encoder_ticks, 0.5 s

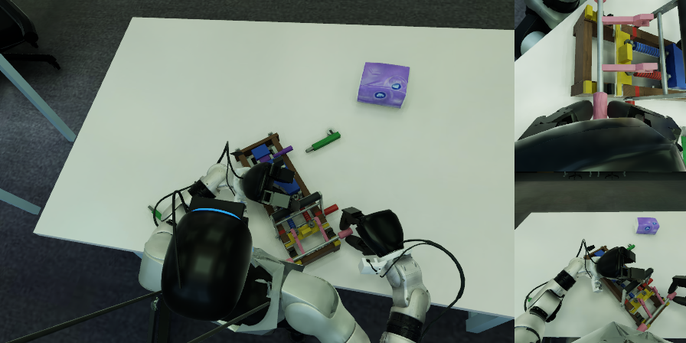R joints 38 -51 -28 -19 -6 -41 14, 177 -194 69, 4 65 -76, 70 53 49, 13, tips -27 76 127, -27 98 122, -56 44 53. L joints -39 20 -35 12 63 -59 49, 200 -78 123, -23 -83 -51, -47 -36 80, 16, tips 22 70 121, 27 98 122, 53 40 49. Camera -98 -164 902, 42 21 -88, 20 -97 -14
2478,1469,1725,1830,1980,1583,2208,13,-27,76,127,-27,98,122,-56,44,53,1603,2278,1651,2185,2764,1381,2606,16,22,70,121,27,98,122,53,40,49

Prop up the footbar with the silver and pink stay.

2462,1473,1742,1855,1969,1563,2204,0,-27,76,127,-27,98,122,-56,44,53,1603,2278,1651,2185,2764,1381,2606,0,22,70,121,27,98,122,53,40,49
